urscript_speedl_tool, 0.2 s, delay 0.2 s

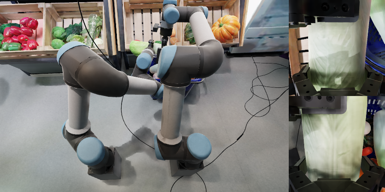R 119 735 836, -6 96 -29, 19 30 94, 83. L 40 727 847, 18 46 87, -9 89 -45, 69. Camera 1271, -1 84 54, 100 1 0

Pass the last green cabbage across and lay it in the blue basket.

speedl(in_tool([-0.004, 0.001, -0.004, -0.03, 0.01, 0.00]), a=5) # right
rq_move(172) # right
speedl(in_tool([-0.001, 0.003, 0.000, 0.00, 0.00, 0.00]), a=5) # left
rq_move(166) # left
